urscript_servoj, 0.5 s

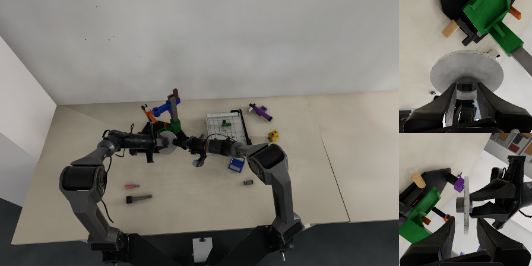R joints 29 120 -62 -54 -52 -92, 376 68 109, 33 91 -25, -39 37 84, 30. L joints -6 105 -59 -69 48 -30, 378 125 108, 29 -70 -65, 90 -4 44, 28. Camera -130 5 992, 53 -3 -85, -6 -100 0
servoj([0.5026, 2.0973, -1.0813, -0.9449, -0.9136, -1.6010]) # right
rq_move(179) # right
servoj([-0.0962, 1.8297, -1.0261, -1.2104, 0.8310, -0.5184]) # left
rq_move(184) # left

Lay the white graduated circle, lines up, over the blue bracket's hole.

servoj([0.5298, 2.1344, -1.1299, -0.9256, -0.8909, -1.5891]) # right
rq_move(178) # right
rq_move(255) # left
